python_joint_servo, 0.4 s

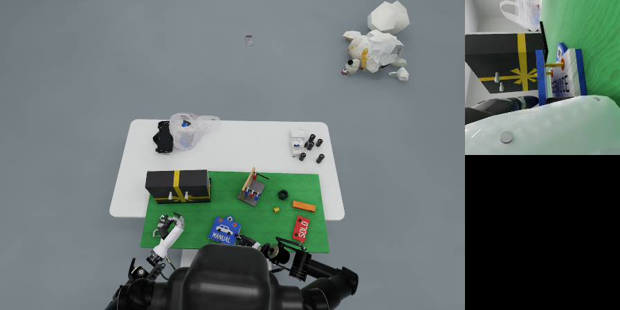R joints 19 -34 23 112 33 -44 -4, 258 -33 81, 74 66 -16, -12 -10 -99, 9, tips -55 119 182, -63 156 202, -63 120 151, -83 124 141, -103 129 132. L joints 35 29 -70 -113 -108 8 31, 304 242 229, 91 29 -31, 33 -94 9, 25, tips 36 115 188, 39 177 198, 43 126 147, 64 131 139, 85 135 132. Camera 34 -18 1286, 47 1 -88, 4 -100 1
right.servo_j([0.330, -0.585, 0.408, 1.956, 0.581, -0.765, -0.063])
right.gripper.move(0.009)
right.move_thumb(-0.055, 0.119, 0.182)
right.move_index(-0.063, 0.156, 0.202)
right.move_middle(-0.063, 0.120, 0.151)
right.move_ring(-0.083, 0.124, 0.141)
right.move_little(-0.103, 0.129, 0.132)
left.servo_j([0.617, 0.509, -1.219, -1.981, -1.886, 0.148, 0.546])
left.gripper.move(0.025)
left.move_thumb(0.036, 0.115, 0.188)
left.move_index(0.039, 0.177, 0.198)
left.move_middle(0.043, 0.126, 0.147)
left.move_ring(0.064, 0.131, 0.139)
left.move_little(0.085, 0.135, 0.132)

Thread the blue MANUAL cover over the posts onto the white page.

right.servo_j([0.279, -0.660, 0.397, 2.016, 0.566, -0.730, -0.047])
right.gripper.move(0.018)
right.move_thumb(-0.055, 0.118, 0.183)
left.gripper.move(0.030)
left.move_index(0.039, 0.176, 0.198)
left.move_middle(0.043, 0.126, 0.146)
